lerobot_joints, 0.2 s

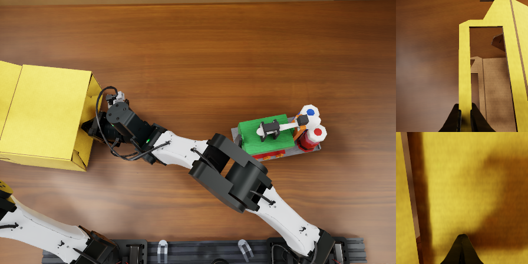R joints 55 143 95 26 -17 80, 327 322 63, 25 89 -38, -7 -37 -93, 0. L joints 55 121 101 -44 36 53, 376 595 148, 69 -7 -72, -13 -99 -3, 9. Camera 28 21 917, 31 0 -95, -1 -100 0
{"right_j1.pos": 55.4, "right_j2.pos": 143.3, "right_j3.pos": 95.2, "right_j4.pos": 25.6, "right_j5.pos": -17.1, "right_j6.pos": 79.6, "right_grip.pos": 0, "left_j1.pos": 54.9, "left_j2.pos": 121.1, "left_j3.pos": 101.2, "left_j4.pos": -43.8, "left_j5.pos": 35.9, "left_j6.pos": 53.0, "left_grip.pos": 10}

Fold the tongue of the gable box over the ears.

{"right_j1.pos": 55.0, "right_j2.pos": 143.1, "right_j3.pos": 94.3, "right_j4.pos": 26.7, "right_j5.pos": -16.1, "right_j6.pos": 79.6, "right_grip.pos": 0, "left_j1.pos": 54.2, "left_j2.pos": 121.9, "left_j3.pos": 102.6, "left_j4.pos": -45.9, "left_j5.pos": 36.5, "left_j6.pos": 53.8, "left_grip.pos": 0}
